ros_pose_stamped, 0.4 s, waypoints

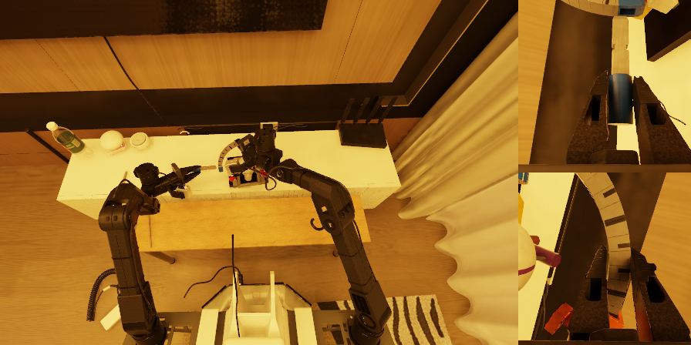R 532 53 223, 70 56 -45, 36 27 89, 16. L 478 216 133, 55 -81 -20, -39 -4 -92, 18. Camera 34 -14 982, 45 0 -89, -1 -100 0
right_pose: {position: {x: 0.5315, y: 0.0530, z: 0.2234}, orientation: {x: 0.372, y: 0.765, z: 0.473, w: 0.227}}
right_gripper: {position: 0.0164}
left_pose: {position: {x: 0.4780, y: 0.2160, z: 0.1325}, orientation: {x: -0.353, y: 0.690, z: -0.627, w: 0.078}}
left_gripper: {position: 0.0178}

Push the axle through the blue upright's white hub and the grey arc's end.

right_gripper: {position: 0.0000}
left_pose: {position: {x: 0.4772, y: 0.2130, z: 0.1229}, orientation: {x: -0.359, y: 0.675, z: -0.640, w: 0.078}}
left_gripper: {position: 0.0000}
